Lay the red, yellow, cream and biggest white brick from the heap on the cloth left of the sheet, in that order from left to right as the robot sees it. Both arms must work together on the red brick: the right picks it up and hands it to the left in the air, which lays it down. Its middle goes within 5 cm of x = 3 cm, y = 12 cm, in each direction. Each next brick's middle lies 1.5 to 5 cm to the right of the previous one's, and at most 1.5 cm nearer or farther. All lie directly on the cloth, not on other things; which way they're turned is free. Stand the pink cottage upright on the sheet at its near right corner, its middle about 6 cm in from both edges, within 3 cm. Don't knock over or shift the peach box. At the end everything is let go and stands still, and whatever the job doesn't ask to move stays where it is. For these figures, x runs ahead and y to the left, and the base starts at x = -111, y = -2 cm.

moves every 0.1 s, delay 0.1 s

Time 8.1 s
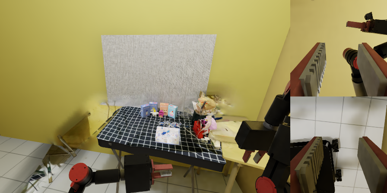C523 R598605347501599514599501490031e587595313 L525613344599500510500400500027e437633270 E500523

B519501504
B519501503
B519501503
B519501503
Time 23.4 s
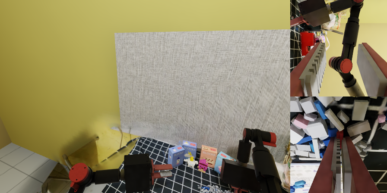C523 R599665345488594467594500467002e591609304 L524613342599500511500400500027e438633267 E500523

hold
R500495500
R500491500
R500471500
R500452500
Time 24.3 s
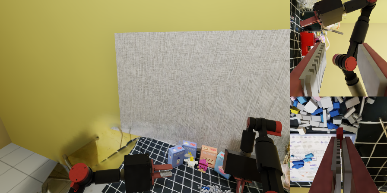C523 R599652345487594467594501467002e590605307 L524613342599500511500400500027e438633267 E500523

hold
R494499500500499502499e498500500
R477500501502498509499e494502498
R456499502504496518499e488504496
R438495501505495525499e483505494
R426488499506494531499e479506492
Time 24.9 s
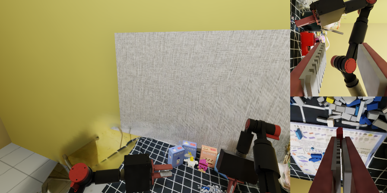C523 R585651346472591470594520472002e586606306 L524613342599500511500400500027e438633267 E500523

R421479496508494536499e476507490
R422470494509495539499e474507488
R428462491508496540499e473506488
R438456490508498539499e473505487
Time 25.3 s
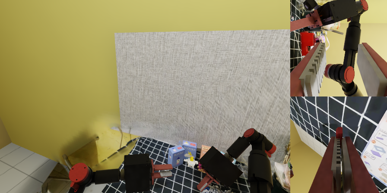C523 R552641344429566476570570484002e576609301 L524613342599500511500400500027e438633267 E500523

R451454490509500537499e475505486
R464456490508502534499e477505486
R476462491506503530499e480504487
R485469493505504525499e483502489
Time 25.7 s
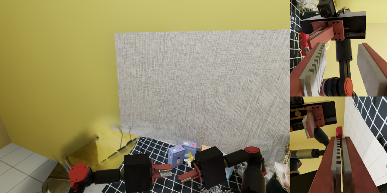C523 R532622340404522482523597495002e566611296 L524613342599500511500400500027e438633267 E500523

R492477494504504518499e487501491
R496487496503502510499e493501495
R499496499501500503499e498500499
hold
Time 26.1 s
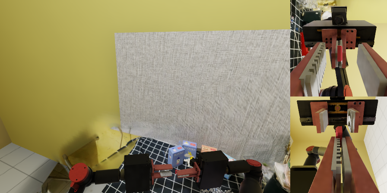C523 R529614338401500487500600499002e561612292 L524613342599500511500400500027e438633267 E500523

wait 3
L502500501
L504500502
L504500502
L504500501
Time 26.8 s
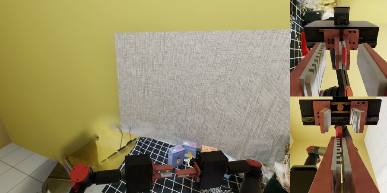C523 R529614338401500487500600499002e561612292 L525614342599500511500400501027e438633267 E500523

L503499501e494501503
L503499501e492501504
L503500501
L503500501
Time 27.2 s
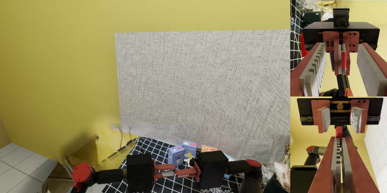C523 R529614338401500487500600499002e561612292 L527614343599500512500400500027e437633268 E500523

L503500501
L504500501
L504500501
L503499501
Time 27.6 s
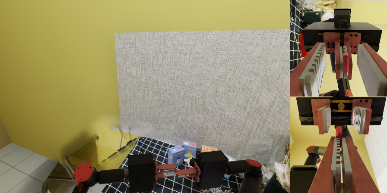C523 R529614338401500487500600499002e561612292 L528614343599500512500400501027e437633269 E500523

L503499500e494501503
L504500500e494501503
hold
hold
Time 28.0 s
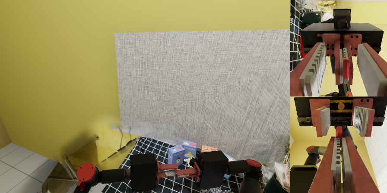C523 R529614338401500487500600499002e561612292 L529614343599500512500400500027e436633269 E500523

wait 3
L500498500
L500496501
L500497501500500501474
L500499500500500501474
L500500500500500500484
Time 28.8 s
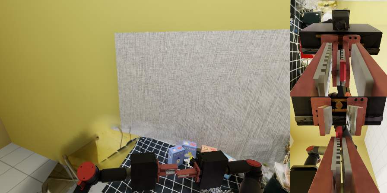C523 R529614338401500487500600499002e561612292 L530614344599500512500400501016e436633270 E500523

hold
hold
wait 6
R500499500500500500525
R500499500500500500525
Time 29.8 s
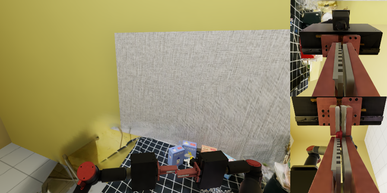C523 R529613338401500487500600500005e561612292 L530614344599500512500400500001e436633270 E500523

R500500500500500500516
hold
hold
hold
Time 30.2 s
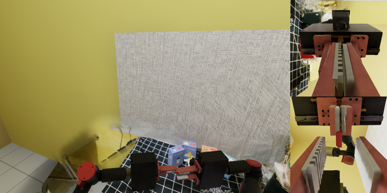C523 R529613338401500487500600500025e562612292 L530614344599500512500400500001e436633270 E500523

hold
R502500500 L498500499
R504500500 L496500499
R505500501 L495500499
R504499501 L496500500
R504500500 L496500500
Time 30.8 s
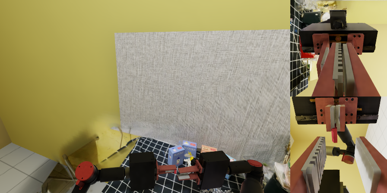C523 R531614338401500487500600499025e562612293 L528613344599500512500400500001e435633270 E500523

R504500500 L496499499
R504500501 L497499499
R503500501e506506498 L497500500
R503499501e506507497 L496500500
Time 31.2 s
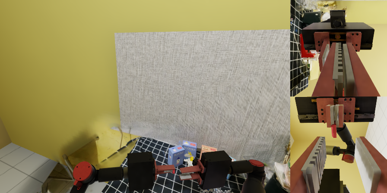C523 R532614338401500487500600499025e564612293 L527613343599500512500400500001e434633270 E500523

R503500500 L497500500
R503500500 L498500500
R503500500 L497500499
R503500501 L497500499
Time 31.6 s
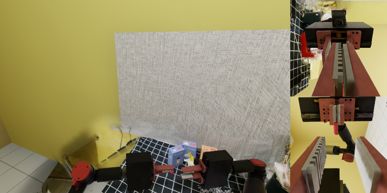C523 R534614338401500487500600499025e566614293 L526613343599500512500400500001e434634270 E500523

R503500501 L496500500
R504500500 L496499500
R503499500 L498500500
hold
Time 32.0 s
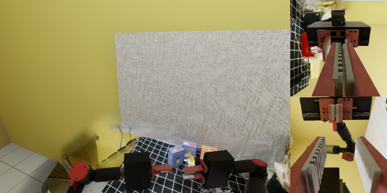C523 R535614338401500487500600499025e567614293 L524613343599500512500400500001e433634270 E500523

Re503504497
Re503505497
hold
hold
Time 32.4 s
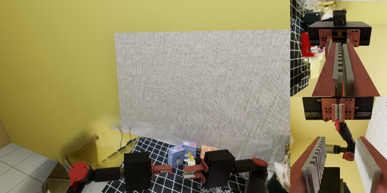C523 R535613339401500487500600500025e568615293 L524613343599500512500400500001e433634270 E500523

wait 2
R499504500499500498500e500502499
R498515501498501491500e500502498
R499529501497501483500e501503497
R502542502495501475500e502505497
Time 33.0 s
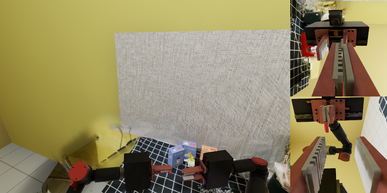C523 R535618339401509487509600498025e568615293 L524613343599500512500400500001e433634270 E500523

R509552502494502468500e503506496
R519558502495503464500e503507495
R531559502496504461500e503507494
R542555503498505459500e503508494
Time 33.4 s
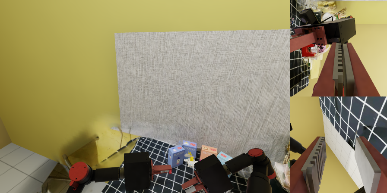C523 R541641340417555488556582489025e569618291 L524613343599500512500400500001e433634270 E500523

R551546504500506459500e503508493
R558535504501506461500e504508494
R559523505502505464500e504507494
R554512505504505468500e504507495
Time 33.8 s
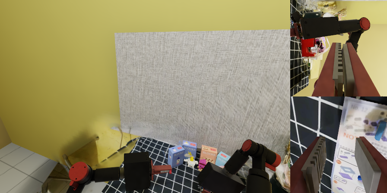C523 R564660341463593493592535482025e570621288 L524613343599500512500400500001e433634270 E500523

R546504504504504474500e503507494
R534499503503503481500e503504497
R519498502502502489500e502503498
R507499501501501496500e501501499
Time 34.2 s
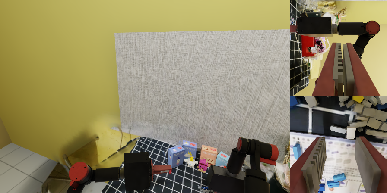C523 R581661343497600499597503478025e571624286 L524613343599500512500400500001e433634270 E500523

hold
hold
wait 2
L505503497501501503500e501499502
L518515489505506510500e502495510
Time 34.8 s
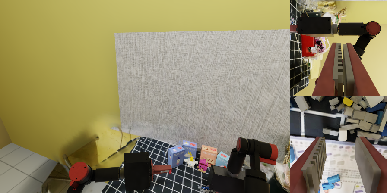C523 R582661343499600500597501477025e571624286 L524613343599501512501400500001e433633271 E500523

L531531481510512519500e504488521
L534545477515516527500e506482529
L527557479521518534500e507477533
L511565489525518539500e508473534
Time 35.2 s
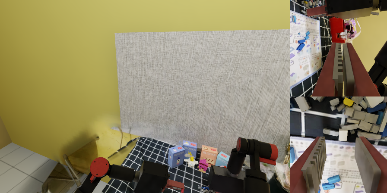C523 R582661343499600500597501477025e571624286 L536630334594534495532408479001e435628279 E500523

L491565505528516542500e509470533
L473555522530514542500e509468531
L462539537529512539500e508468527
L459522544526509534500e508471521
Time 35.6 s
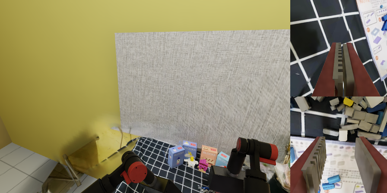C523 R582661343499600500597501477025e571624286 L530657338554584503566459437001e438616293 E500523

L464507539521505526500e506478514
L478499525513502515500e502488508
L492498510505501505500e500496503
L499499502
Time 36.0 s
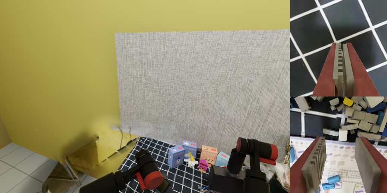C523 R582661343499600500597501477025e571624286 L518660352526594523568499427001e441608299 E500523

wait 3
L500501500
L500503500
L500504501
L500504500e506506492
L500503500e507507491
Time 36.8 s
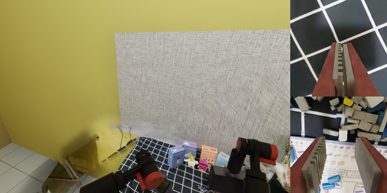C523 R582661343499600500597501477025e571624286 L518661353525594524568500427001e441608298 E500523

L501503499
L501503500
L500503500
L500503500
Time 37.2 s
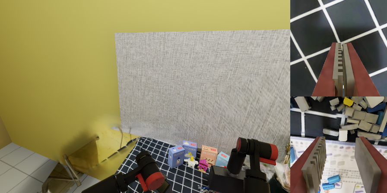C523 R582661343499600500597501477025e571624286 L518662353525594524568500427001e443609296 E500523

L500504500
L500504500e503505494
L500502500e504504494
L501503499
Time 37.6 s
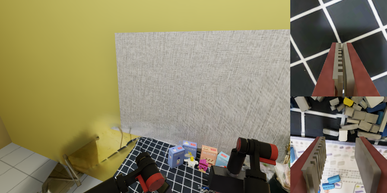C523 R582661343499600500597501477025e571624286 L518663353525594524568500427001e443610295 E500523

L500504499
L500503499
L500502500
L500503500
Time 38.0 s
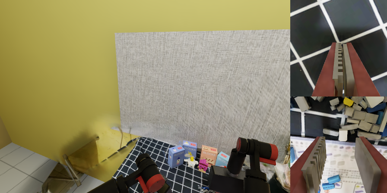C523 R582661343499600500597501477025e571624286 L518665352525594524568500427001e443611294 E500523

L500504500
L500504500
L500503500
L500503500
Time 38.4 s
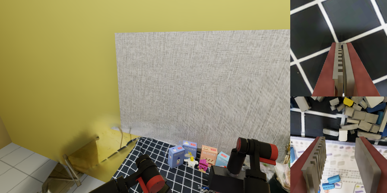C523 R582661343499600500597501477025e571624286 L518666352526594524568500427001e443611294 E500523

L500500500
L500500500
hold
L500500500
L499499499
hold
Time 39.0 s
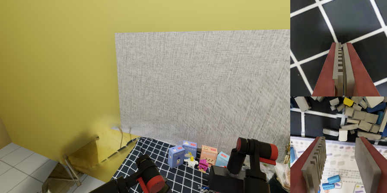C523 R582661343499600500597501477025e571624286 L518666353526594524568500427001e443611294 E500523

L500500500500500500516
L500500500500500500516
L500500500500500500508
hold
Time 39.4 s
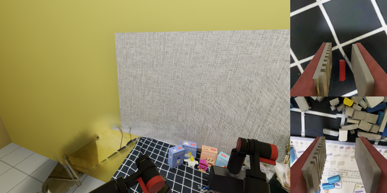C523 R582661343499600500597501477025e571624286 L518666353526594524568500427016e443611294 E500523

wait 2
L500490500
L500480500
L490466499
L480454498
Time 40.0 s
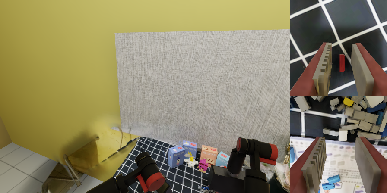C523 R582661343499600500597501477025e571624286 L517660352525594523568500427016e443610295 E500523

L470456497
L464460497
L462462497
L463461497
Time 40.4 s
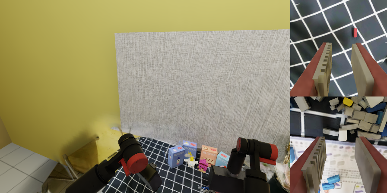C523 R582661343499600500597501477025e571624286 L504642350526594523568500427016e437609299 E500523

L463460497
L462460496
L479478498
L496495500
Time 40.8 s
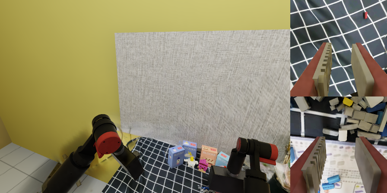C523 R582661343499600500597501477025e571624286 L488625349525594524568500427016e432607303 E500523

hold
hold
R500502499500500500489
R501503499500500500489
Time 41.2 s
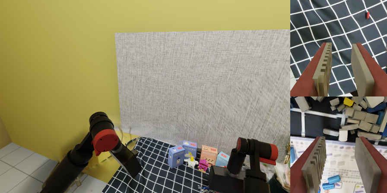C523 R582661343499600500597501477022e571624286 L488624349525594524569500427016e432606303 E500523

R502503499500500500495
R501502499
R501503499
R501504499
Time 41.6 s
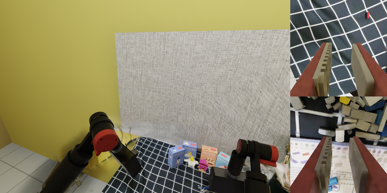C523 R583663343500600500597500477015e571625285 L488624349525594524569500427016e432606303 E500523

R501504499
R500502500
R500502500
R500504500
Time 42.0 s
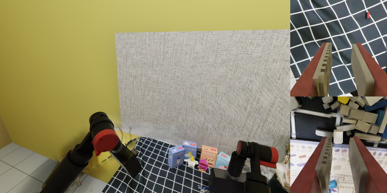C523 R583664342500600500597500477015e571625284 L488624349525594524569500427016e432606303 E500523

R500504500
R500503500
R500502500
R500502500
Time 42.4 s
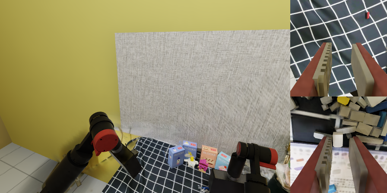C523 R584665343500600500597500477015e571626284 L488624349525594524569500427016e432606303 E500523

R500503500
R500503500
R500503500
R500500500
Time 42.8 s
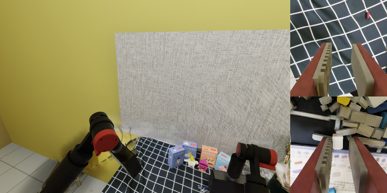C523 R584666343500600500597500477015e571626283 L488624349525594524569500427016e432606303 E500523

R500500500
hold
R500500500
R500498500
R500498499
hold
R500499500
R500498500
R500499500500500500485
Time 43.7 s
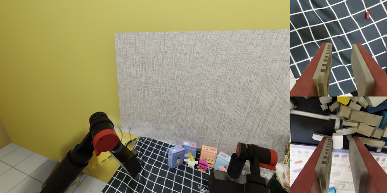C523 R583666343500600500597500477015e571626283 L488624349525594524569500427016e432606303 E500523

R500500500500500500485
R500500500500500500494
R500499500500500500494
R500499500500500500494
